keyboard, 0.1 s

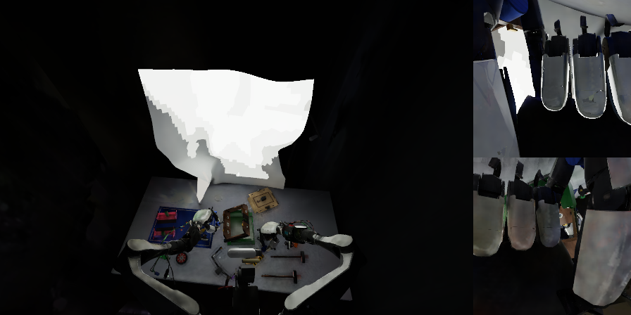R 162 1191 361, -57 48 -67, 62 -29 -73, 16, tips 44 93 67, 46 51 73, 26 76 6, 41 75 -7, 54 72 -21. L -97 1137 466, 94 32 6, -6 -1 100, 22, tips 46 -94 67, 45 -46 69, 25 -71 7, 30 -78 -18, 50 -69 -22. Camera 1209, 0 77 64, 100 -1 0

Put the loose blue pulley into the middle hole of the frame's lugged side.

R> r3 w1 x16 L> x22
